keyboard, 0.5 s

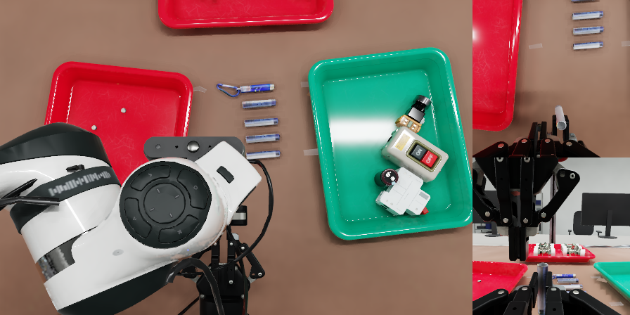R -35 749 -2, 0 0 100, 100 -1 0, 13. L -62 710 7, 0 100 -1, 100 0 1, 8. Camera 865, -2 99 14, 100 2 0

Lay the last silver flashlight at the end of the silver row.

R> x13 L> a1 x7
